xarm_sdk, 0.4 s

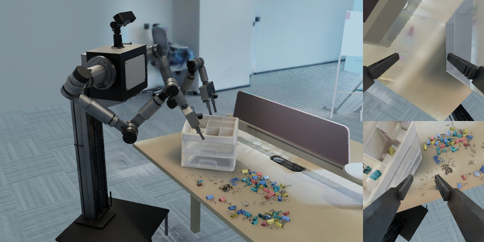R 448 -31 231, 39 29 -88, 53 -85 -5, 42. L 391 391 206, 29 -3 -96, 1 -100 4, 92. Camera 944 -1678 932, -32 88 -34, 94 34 0
right.set_servo_cartesian([448.0, -31.3, 230.8, -176.7, -28.7, 30.3])
right.set_gripper_position(390)
left.set_servo_cartesian([390.9, 391.0, 206.4, 177.8, -16.9, 1.3])
left.set_gripper_position(850)

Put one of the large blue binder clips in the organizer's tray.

right.set_servo_cartesian([470.6, -79.3, 203.5, -176.6, -25.6, 0.6])
right.set_gripper_position(400)
left.set_servo_cartesian([390.8, 391.1, 206.2, 177.8, -16.9, 1.3])
